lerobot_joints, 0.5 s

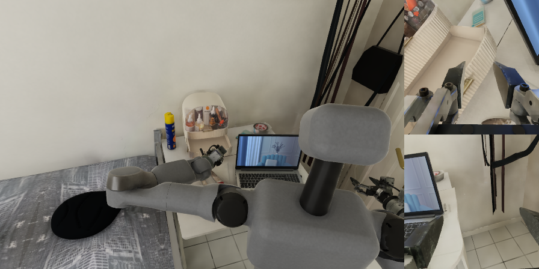R joints -98 65 73 133 39 -35 -25, 416 -338 215, 92 25 -29, 25 -97 -3, 88. L joints 95 -1 -37 -125 -48 13 -18, 514 308 159, 88 -19 -43, -41 -75 -51, 33. Camera -441 213 1046, 77 16 -62, 20 -98 0
{"right_j1.pos": -98.3, "right_j2.pos": 65.3, "right_j3.pos": 73.2, "right_j4.pos": 133.5, "right_j5.pos": 38.5, "right_j6.pos": -34.7, "right_j7.pos": -25.4, "right_grip.pos": 100, "left_j1.pos": 95.1, "left_j2.pos": -0.6, "left_j3.pos": -37.4, "left_j4.pos": -124.8, "left_j5.pos": -48.4, "left_j6.pos": 12.5, "left_j7.pos": -18.5, "left_grip.pos": 37}

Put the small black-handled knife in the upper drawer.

{"right_j1.pos": -98.3, "right_j2.pos": 65.3, "right_j3.pos": 73.2, "right_j4.pos": 133.5, "right_j5.pos": 38.5, "right_j6.pos": -34.7, "right_j7.pos": -25.4, "right_grip.pos": 100, "left_j1.pos": 111.7, "left_j2.pos": 29.5, "left_j3.pos": -55.3, "left_j4.pos": -122.3, "left_j5.pos": -51.5, "left_j6.pos": 14.0, "left_j7.pos": 9.0, "left_grip.pos": 36}
